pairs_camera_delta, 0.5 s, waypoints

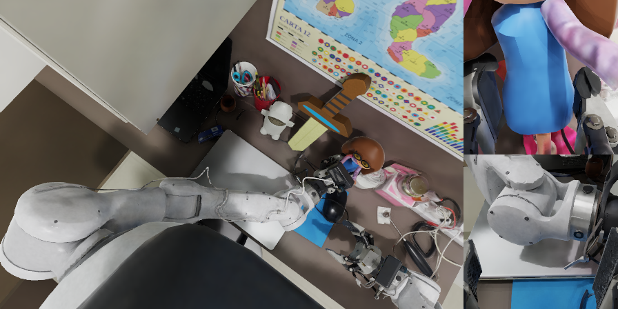R 283 217 655, -79 -60 9, 61 -78 17, 87. L 362 26 743, 82 -56 10, 57 82 -5, 52. Camera 856, 0 -20 -98

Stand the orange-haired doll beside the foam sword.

R: position x=+0 y=+0 z=+0 rotation rx=+0.0 ry=-0.1 rz=+0.0 grip=-1 | L: position x=+1 y=+2 z=+10 rotation rx=+0.0 ry=-0.1 rz=+0.0 grip=-40
